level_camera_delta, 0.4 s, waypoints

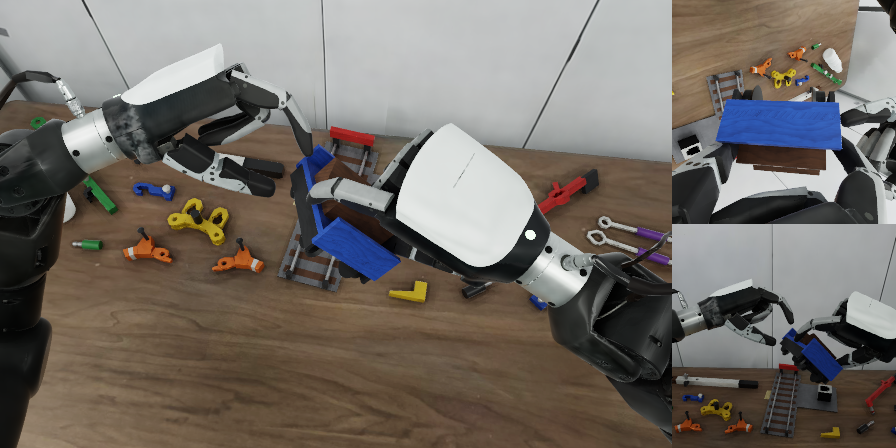R 14 416 220, -54 75 39, -74 -64 19, 76, tips -13 105 181, -11 204 173, -12 129 110, -34 125 105, -51 127 109. L -49 390 265, 72 45 -53, 68 -61 40, 39, tips 54 126 171, 50 186 164, 41 132 105, 62 128 97, 78 128 96. Camera 759, -1 88 47, 100 1 0

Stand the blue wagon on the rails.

R481565499502512474455t500500500 L500501499500500500506t500500500i500500500
